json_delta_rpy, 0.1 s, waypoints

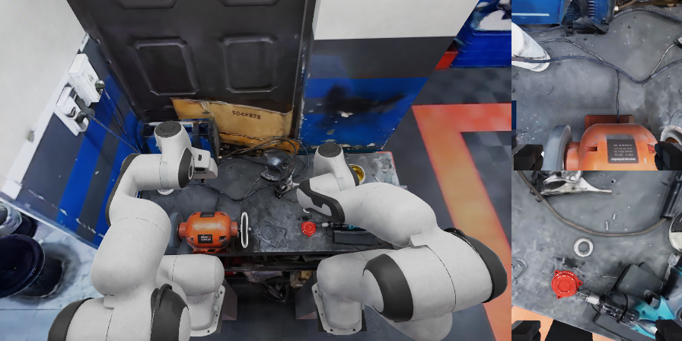R 300 -217 205, -9 -12 -99, 41 -91 7, 78. L 322 267 319, -1 2 -100, 0 -100 -2, 78. Camera -143 24 1181, 50 1 -87, -1 -100 -2

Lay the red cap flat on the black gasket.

{"right": {"position": {"x": -20.5, "y": 21.7, "z": -85.2}, "rotation": {"roll": -1.7, "pitch": 5.5, "yaw": 11.4}}}
